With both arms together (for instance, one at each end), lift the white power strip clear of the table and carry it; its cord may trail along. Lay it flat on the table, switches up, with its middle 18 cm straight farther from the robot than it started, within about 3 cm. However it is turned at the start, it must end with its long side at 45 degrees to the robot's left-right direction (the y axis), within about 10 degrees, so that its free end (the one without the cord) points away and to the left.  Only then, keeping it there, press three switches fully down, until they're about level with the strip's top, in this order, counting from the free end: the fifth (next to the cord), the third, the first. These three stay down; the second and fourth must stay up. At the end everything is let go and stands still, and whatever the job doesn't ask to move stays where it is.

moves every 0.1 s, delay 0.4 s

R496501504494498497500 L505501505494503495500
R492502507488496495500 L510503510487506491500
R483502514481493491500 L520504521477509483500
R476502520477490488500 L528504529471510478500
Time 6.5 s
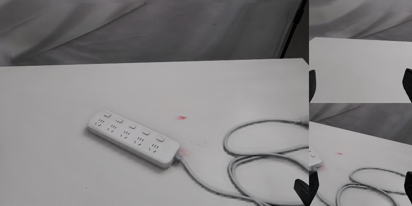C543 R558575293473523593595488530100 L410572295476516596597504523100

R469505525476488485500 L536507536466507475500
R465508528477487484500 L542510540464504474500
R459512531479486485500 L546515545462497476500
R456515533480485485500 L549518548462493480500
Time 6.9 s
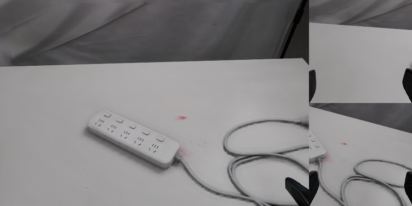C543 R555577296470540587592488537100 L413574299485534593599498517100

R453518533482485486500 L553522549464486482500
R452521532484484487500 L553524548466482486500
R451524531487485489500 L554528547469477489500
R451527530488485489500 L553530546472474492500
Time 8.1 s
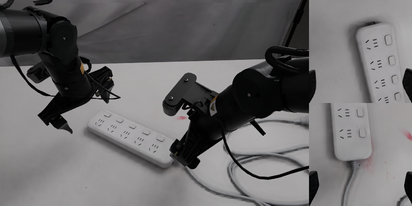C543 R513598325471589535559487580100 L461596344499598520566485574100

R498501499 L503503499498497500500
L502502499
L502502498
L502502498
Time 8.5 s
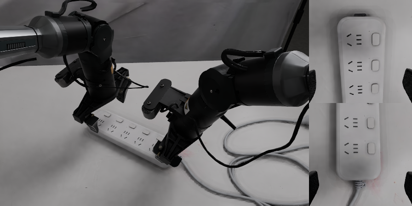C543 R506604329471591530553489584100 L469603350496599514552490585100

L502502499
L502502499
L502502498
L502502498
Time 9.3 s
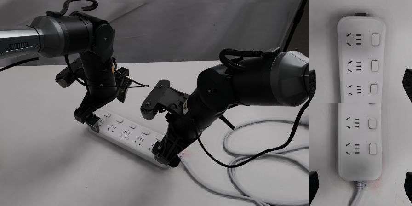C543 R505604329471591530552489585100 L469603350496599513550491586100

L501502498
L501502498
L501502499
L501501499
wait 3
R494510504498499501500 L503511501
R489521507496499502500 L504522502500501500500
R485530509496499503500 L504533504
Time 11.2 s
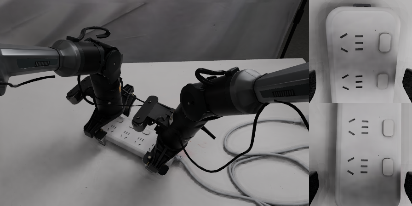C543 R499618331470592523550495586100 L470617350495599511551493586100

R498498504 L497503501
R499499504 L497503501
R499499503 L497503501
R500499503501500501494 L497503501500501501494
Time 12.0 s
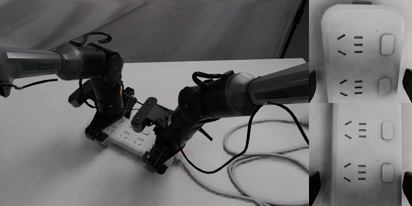C543 R499619332469592524551495586095 L471619351496599511551493586098

R499499502501501501488 L497501501501500500488
R499499502501501501488 L497501502501500500488
R499499502501501501488 L498500501501501500488
R500499502501501501494 L498500502501501500488
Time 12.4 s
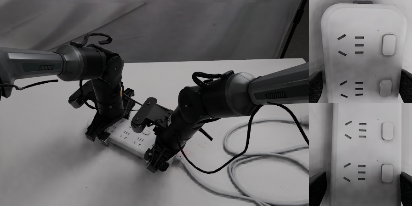C543 R499619332469592524550494586079 L471619350496599511551493586083

R500499502501501501494 L498500502501501500494
R499499502501501501494 L498500502501501500494
R499492502501501501504 L498493502501500500494
R499485501 L498485502502500500504
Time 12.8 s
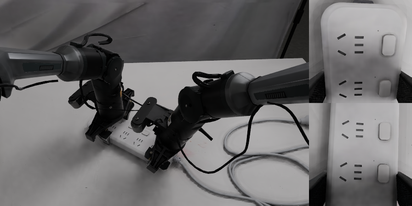C543 R499619332469592524550494586074 L470619350495599511551493586074

R499478502504501499500 L498479502504500499500
R499471502506501498500 L498472504506501497500
R500475503505501498500 L498476504506501498500
R500483503504501499500 L498484503504500499500
R500489503 L498490502
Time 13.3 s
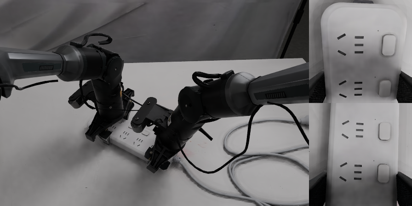C543 R499619332469592524550494586074 L470619350496599511551493586074

R500491503 L497492502
R500491503 L498492502
R499491503 L498492502
R499491503 L497492502
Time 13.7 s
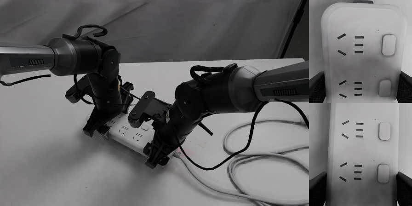C543 R499614332472592527551490586074 L471614351497599514551489585074

R499492503 L497492502
R499492503 L497492502
R499492503 L497492502
R499493503 L497493502
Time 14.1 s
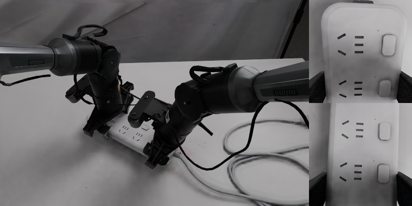C543 R499614332472592527551490585074 L471614351498599515552489585074

R499494502 L497493502
R499495502 L497494501
R498495502 L497495501
R498496501 L497495501
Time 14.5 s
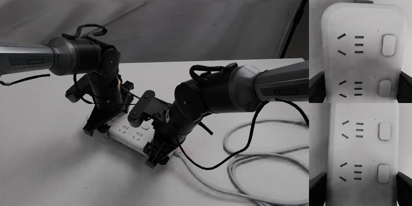C543 R499614332473592528551489585074 L471614351498599515552488585074

R498496501 L497495501
R498496502 L497495501
R499496502 L497495501
R499496502 L497495501
R498496502 L498496501
R498497501 L499497501
R498497501 L500498501
R499498501 L500498501
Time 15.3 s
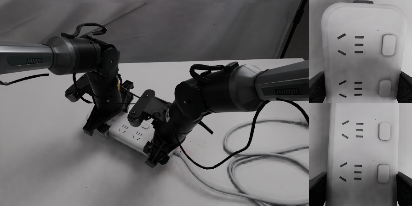C543 R499613332473592528551489585074 L471613351498599515551488585074

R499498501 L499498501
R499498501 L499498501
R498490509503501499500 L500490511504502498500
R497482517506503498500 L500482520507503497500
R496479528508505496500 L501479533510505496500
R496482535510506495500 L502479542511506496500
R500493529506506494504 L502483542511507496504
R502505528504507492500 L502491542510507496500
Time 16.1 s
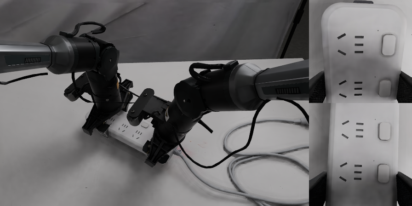C543 R499611334473592529551488585073 L471612352498599516551487585073

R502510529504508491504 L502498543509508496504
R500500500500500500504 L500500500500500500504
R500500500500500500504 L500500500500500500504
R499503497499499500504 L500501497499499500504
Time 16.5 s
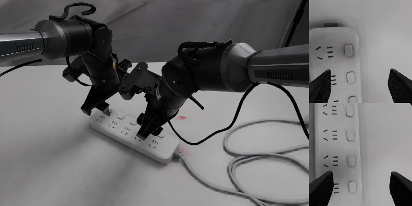C543 R496602346477587543556475579064 L471604363503596528555475580064

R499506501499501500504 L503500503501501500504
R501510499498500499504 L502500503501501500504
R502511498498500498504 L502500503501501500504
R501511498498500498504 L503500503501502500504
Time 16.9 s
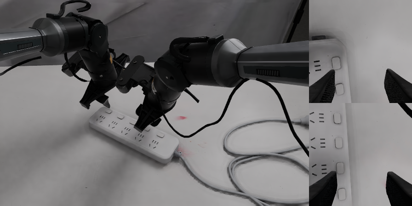C543 R496600350480586547557471577056 L470604368505595531555472579055

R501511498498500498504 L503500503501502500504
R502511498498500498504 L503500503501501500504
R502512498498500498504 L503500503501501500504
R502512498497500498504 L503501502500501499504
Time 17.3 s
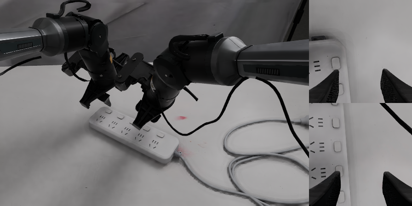C543 R495599350480586548558471577048 L469603368505595531555472578047

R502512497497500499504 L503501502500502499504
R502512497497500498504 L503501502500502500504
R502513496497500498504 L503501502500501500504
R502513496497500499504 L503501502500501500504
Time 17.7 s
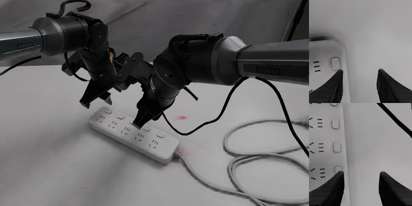C543 R495598350480585548557471576040 L469603368504595531555472578038

R502513496497500498504 L502502501500501499504
R502513496497500498504 L502503501500501500504
R501513496497500498504 L502503501500501500504
R502513497497500498504 L502503501500501499504
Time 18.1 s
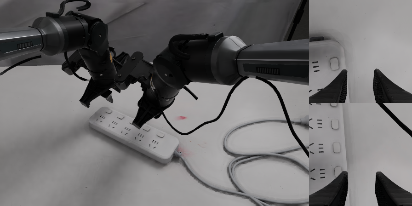C543 R495598351480585548558471576031 L470603368505595532556471578029

R502513497497500498504 L502503501500501500504
R502513497497500498504 L502503501500501500504
R502513496497500498504 L502503501500501499504
R502513496497500498504 L502503501500501499504
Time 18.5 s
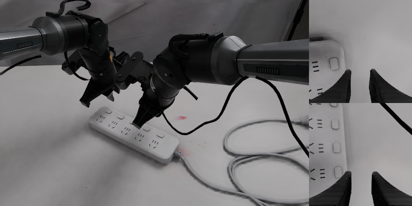C543 R495598351480585548558471576023 L470603368505595532556471578020

R502512497497500499504 L502503501500501500504
R502511497498500499504 L503503501500501500504
R501511497498500499504 L503503501500501499504
R501511497498500499504 L502503501500501499504
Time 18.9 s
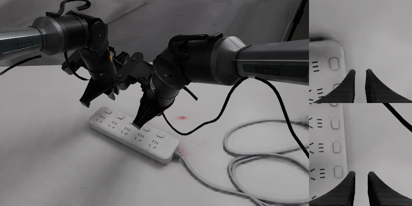C543 R495599351480586548557471576015 L470603368505595532556471578012

R501510497498500499504 L502503501500501500504
R502510497498500499504 L502503501500501500504
R502511497498500499504 L502503501500501499504
R502511497498500499504 L502503501
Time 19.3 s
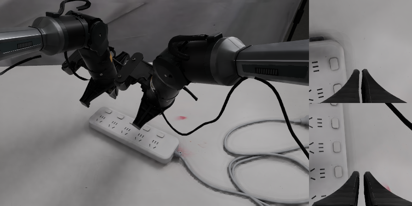C543 R495599350480586548557471576007 L470603368505595532556471578004

R501510497498500499504 L502503501
R501510497 L503503501
R501510497 L503503501
R505511489496499499540 L502502494497500501540
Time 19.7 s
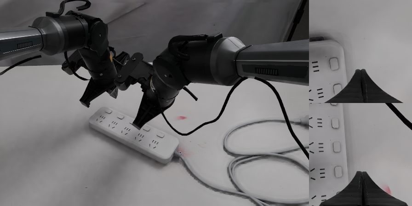C543 R495599350480586548557471576000 L470603368505595532556471578000

R509511481493498500540 L502500487495499502540
R514513470491497501540 L501500477492498503540
R516511467490496503540 L502499473490497503540
R516510471491497503540 L502498474491497503540
R513509477493498503540 L501500477492498503538
R511509481494498503523 L501501481493498503522
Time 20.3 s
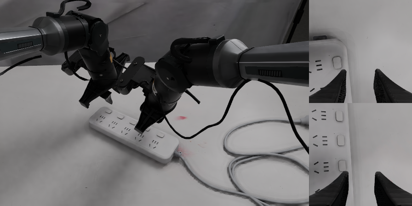C543 R497601347480587544556473578037 L469603366503596529556474579039

R509508484495499502509 L501502483494498502508
R508508487496499502500 L501502486495498502500
R507507490497500502500 L501501488496499502500
R505506494 L502501491497500501500
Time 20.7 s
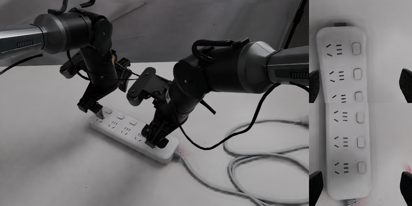C543 R501602338477590536554481582090 L469602360500598521554482582092

R505506494498500501500 L502501492
R505506494498500501500 L501501491497499501500
R506507492497500501500 L501501490497499501500
R506507492497500501500 L501502491497499501500
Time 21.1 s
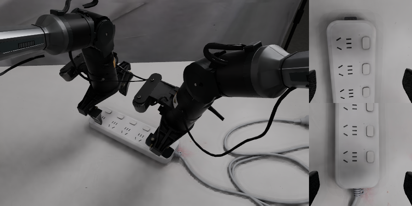C543 R503603333474591531552486584098 L470603356498599517553487584099

R505506495 L502501493
R504505497 L502501495
R503504499 L502501495
R503504499 L502501496
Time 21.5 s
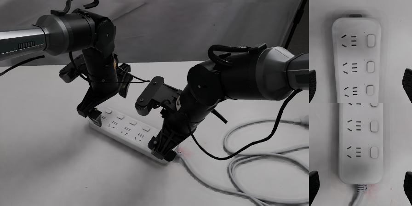C543 R504604332474592530552487585098 L469603355497599515552489585099

R503504499 L501501496
R503504500 L501500497
R503504499 L501500497
R503504500 L501500497
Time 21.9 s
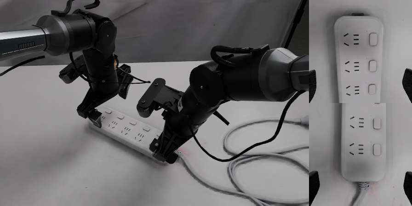C543 R504604331473592529551488585098 L470603354496599514552490585099

R503504500 L501500497
R503504499 L501500497
R502504499 L502500497
R502504499 L502500497
R502504499 L501500498
R502504499 L501500498
R502504499
R502504500
R502503500
R501502500
R501502500
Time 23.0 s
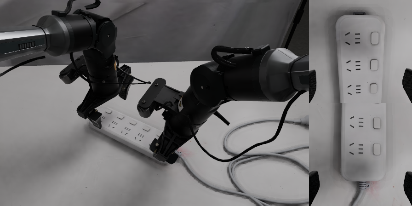C543 R504605330473592529552489585098 L470603353496599514552491585099

hold
hold
hold
hold
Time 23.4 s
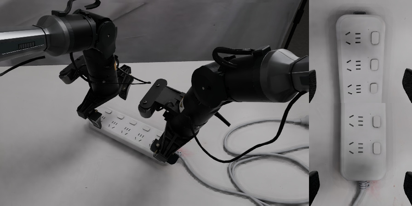C543 R505605330473592528552489585098 L470603353496599513552491585099

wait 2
R495511505498500502500 L502511501502500504500
R489520510497500503500 L504522502504499508500
R486528513497500503500 L503533504504499508500
R484529514498499503500 L501541508503499507500
R488520510 L498533507502500504500
R491515508 L497526507501500503500
R492512508 L497522507
R493510507 L498519507
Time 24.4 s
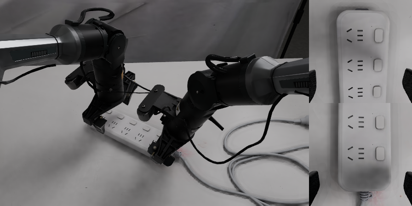C543 R502612333471592525552493585098 L471608352490598515552492585099

R494507505 L498516506
R496503503 L498512505
R496501503 L497509504
R496500502 L497507503
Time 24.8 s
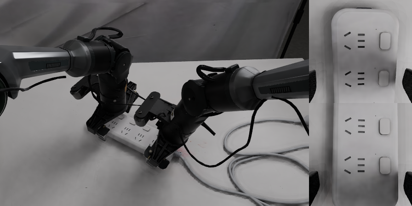C543 R500617334470592524552495585098 L470615353487598516551493586099

R497499502 L497507503
R497499502 L497507503
R497499501500500500494 L497507503501501501494
R497499501500500500494 L497507504501501501494
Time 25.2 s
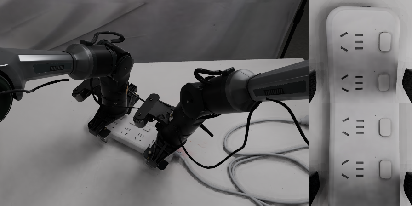C543 R500619335469592525552495585098 L471617354487598516551493585099

R497500501500500500488 L498506503501500501488
R497500501500500500488 L498505502500500500488
R497500501500500500488 L498504502500500500488
R497500501500500500488 L498504502500500500488
R497500501500500500488 L499504502500501500488
R497500501500500500488 L499504502500501500488
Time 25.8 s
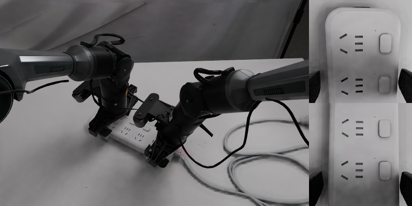C543 R500619335469592525552494585087 L470618354487598517552492585087

R498500500500500500488 L499504501500501500488
R498500500500500500494 L499504501500500500494
R499500500500500500494 L499504501500500500494
R499493500501500500494 L499497502500500500494
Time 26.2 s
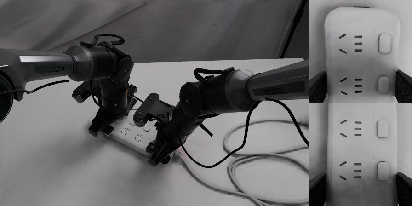C543 R499619336469592525552494585073 L470618354487598517552492585073

R499485500501500500504 L499489502501501500504
R499479501503500499500 L499483502503501499500
R499472501505500497500 L500476503505501497500
R499476502505500498500 L499479504505500497500
